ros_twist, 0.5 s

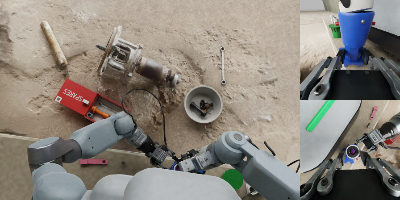R 132 -67 257, -26 41 -88, 85 53 0, 45. L 129 -64 160, -45 -82 -35, -88 48 0, 44. Camera 100 44 1551, 21 3 -98, 14 -99 0

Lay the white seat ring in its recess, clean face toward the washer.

right_twist: {linear: {x: -0.002, y: 0.005, z: -0.004}, angular: {x: -0.23, y: -0.15, z: -0.01}}
right_gripper: {position: 0.000}
left_twist: {linear: {x: 0.000, y: 0.000, z: 0.000}, angular: {x: 0.00, y: 0.00, z: 0.00}}
left_gripper: {position: 0.000}
